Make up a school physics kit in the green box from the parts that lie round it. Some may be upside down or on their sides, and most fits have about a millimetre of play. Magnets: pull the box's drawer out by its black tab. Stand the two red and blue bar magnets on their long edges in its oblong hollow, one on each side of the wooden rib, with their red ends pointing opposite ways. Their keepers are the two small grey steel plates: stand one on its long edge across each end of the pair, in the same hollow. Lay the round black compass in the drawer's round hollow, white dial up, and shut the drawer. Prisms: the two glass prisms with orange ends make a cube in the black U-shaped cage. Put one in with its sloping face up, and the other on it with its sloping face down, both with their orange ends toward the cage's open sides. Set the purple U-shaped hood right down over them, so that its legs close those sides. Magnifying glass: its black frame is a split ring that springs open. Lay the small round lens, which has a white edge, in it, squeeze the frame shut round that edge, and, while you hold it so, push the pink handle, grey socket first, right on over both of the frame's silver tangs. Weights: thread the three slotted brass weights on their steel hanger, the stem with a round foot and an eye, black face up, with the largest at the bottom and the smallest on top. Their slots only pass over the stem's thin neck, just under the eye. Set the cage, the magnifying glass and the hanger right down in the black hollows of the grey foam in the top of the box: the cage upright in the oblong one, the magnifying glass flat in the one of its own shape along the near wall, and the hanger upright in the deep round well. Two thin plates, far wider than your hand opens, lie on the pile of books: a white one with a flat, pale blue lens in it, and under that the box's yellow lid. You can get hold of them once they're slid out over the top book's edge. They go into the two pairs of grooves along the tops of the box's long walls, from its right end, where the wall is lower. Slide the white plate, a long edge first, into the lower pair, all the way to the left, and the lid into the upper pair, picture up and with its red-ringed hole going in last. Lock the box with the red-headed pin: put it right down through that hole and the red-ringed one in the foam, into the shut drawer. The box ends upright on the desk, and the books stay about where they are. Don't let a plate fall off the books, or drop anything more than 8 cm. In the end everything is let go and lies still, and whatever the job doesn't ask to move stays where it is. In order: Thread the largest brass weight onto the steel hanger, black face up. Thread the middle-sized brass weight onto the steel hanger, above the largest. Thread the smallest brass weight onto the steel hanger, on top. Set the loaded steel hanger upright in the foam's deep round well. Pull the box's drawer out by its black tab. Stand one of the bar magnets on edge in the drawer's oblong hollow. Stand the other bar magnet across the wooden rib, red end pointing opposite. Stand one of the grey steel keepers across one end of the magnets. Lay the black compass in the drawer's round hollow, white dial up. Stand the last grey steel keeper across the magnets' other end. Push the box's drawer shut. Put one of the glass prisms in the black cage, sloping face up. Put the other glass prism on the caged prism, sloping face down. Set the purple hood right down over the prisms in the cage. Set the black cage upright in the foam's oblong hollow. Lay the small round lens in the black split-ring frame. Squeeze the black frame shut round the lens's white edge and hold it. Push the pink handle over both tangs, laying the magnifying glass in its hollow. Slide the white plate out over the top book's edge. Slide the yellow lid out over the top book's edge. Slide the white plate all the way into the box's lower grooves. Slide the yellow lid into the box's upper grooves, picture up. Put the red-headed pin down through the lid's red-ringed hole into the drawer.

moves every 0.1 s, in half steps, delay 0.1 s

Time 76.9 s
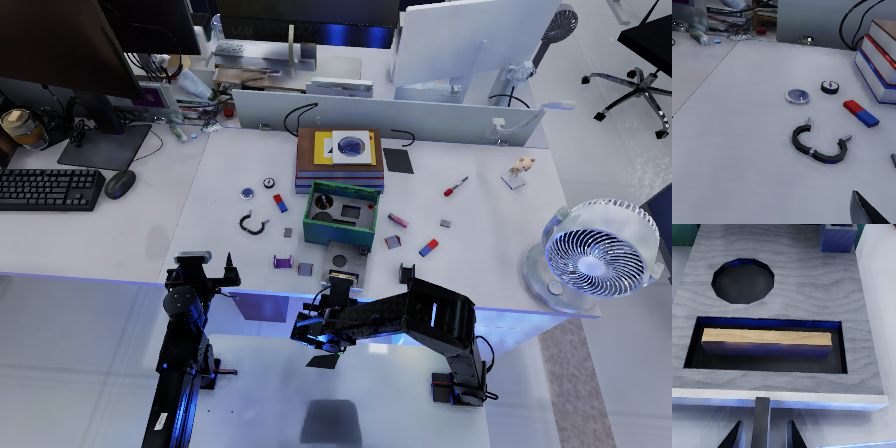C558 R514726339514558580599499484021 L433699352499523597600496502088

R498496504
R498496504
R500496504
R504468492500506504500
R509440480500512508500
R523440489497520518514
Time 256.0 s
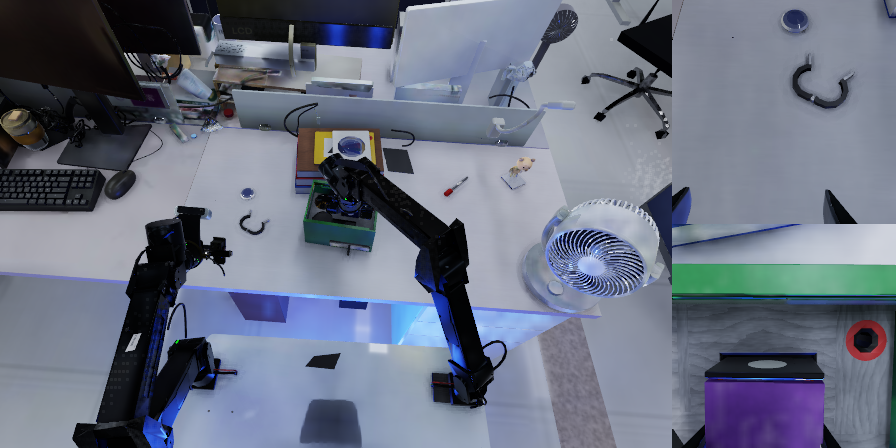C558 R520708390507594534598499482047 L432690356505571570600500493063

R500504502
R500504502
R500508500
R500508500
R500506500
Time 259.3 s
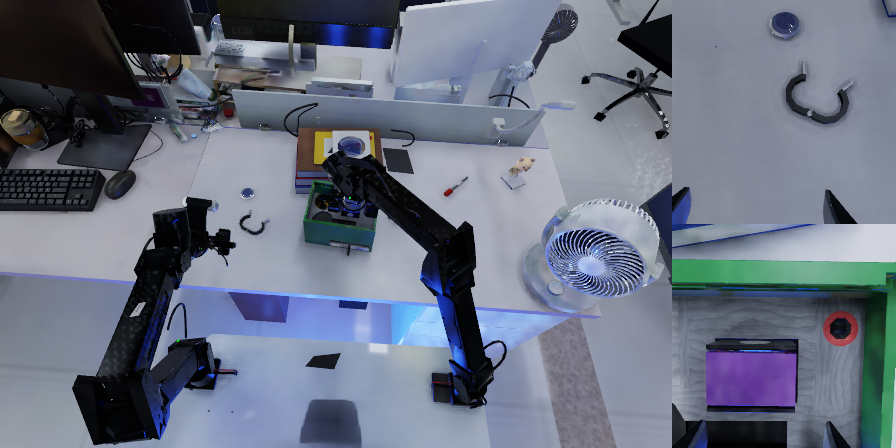C558 R523702387507593535599499484054 L433697366510573568599500486063

R555476479514498499500 L512518569506518500500
R559484475514498499500 L512518573506518500500
R557488475514498499500 L512518569506518502500
R557488475514498499500 L512520567506518502500
R559488475514496499500 L512522569506520500500
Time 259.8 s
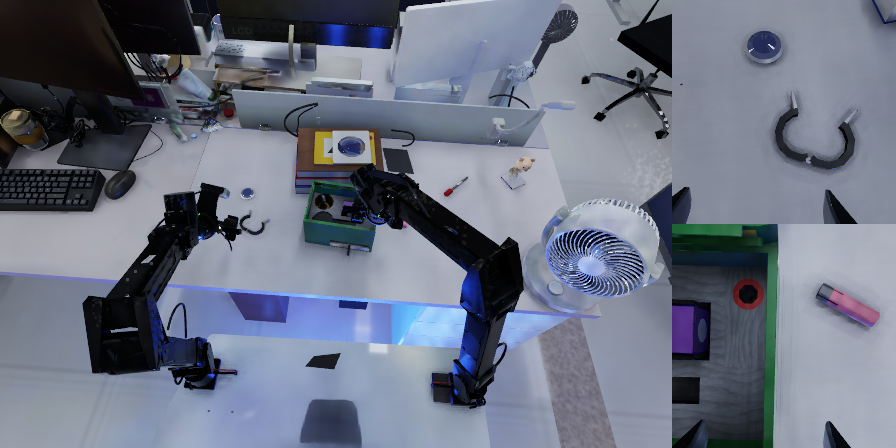C558 R538698378507590542599500485054 L435704382519573566596500473063

R557488475514496499500 L512520567504518500500
R557488475514498499500 L514520567504518500500
R559488473514498497500 L514522569504520500500
R557490475514498497500 L513524563504520500500
R559490475514496497500 L513522563504518500500
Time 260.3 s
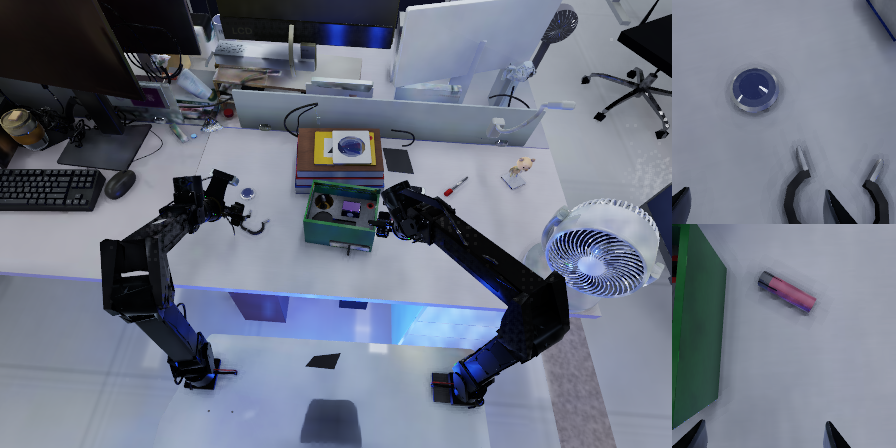C558 R552696370506587550599500487054 L437712398528572563592499461063

R561490471514496497500 L513522565504518500500
R555490473512496499500 L511522562504518500500
R553490473512496499500 L513520553502518500500
R554492469512496499500 L513518549502516500500
R553492471510496499500 L512518541500514500500
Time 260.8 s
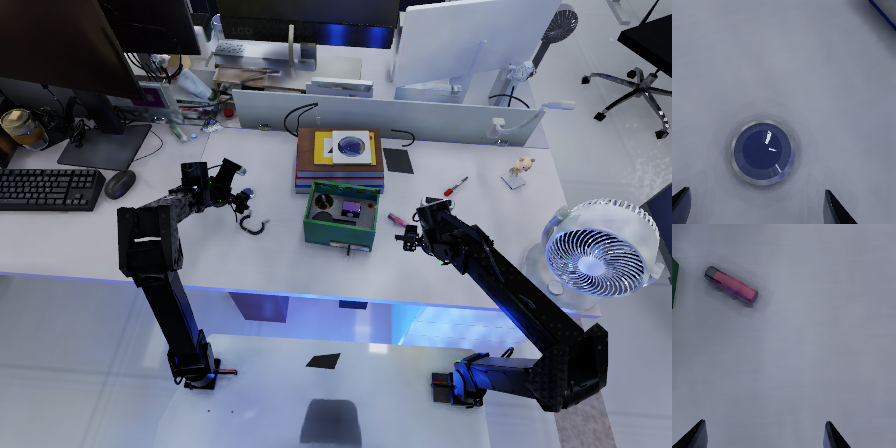C558 R569694360507581558599500488054 L439719414535571561586501449063

R553492471510494499500 L509510520500510500500
R554492469512494499500 L506502504
R551492471512494499500 L506496498
R549492473510492499500 L506496500
R545494476510492499500 L506496498
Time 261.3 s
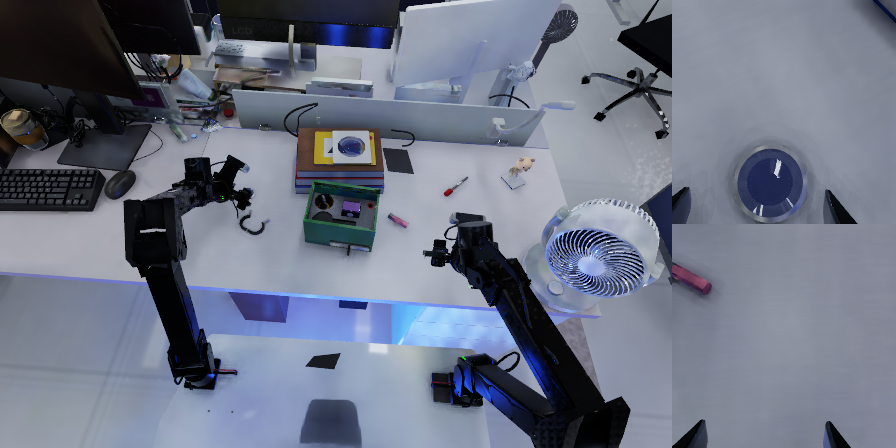C558 R582692353507576564599500489054 L440721416537572559584501446063

R537494478508492500500 L504496498
R527496483506492500500 L504498498
R514500491504494500500 L502498500
R510502491502494500500
R512500491
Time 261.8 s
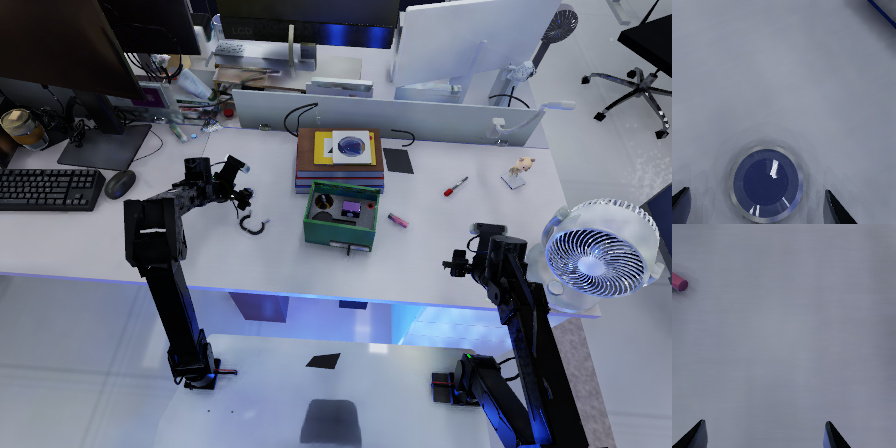C558 R590691348506573568600500491054 L440721416538571559584500446063

R514498493504496500500
R510500493504496502500
R508498496
R508498496504496500500
R508500496
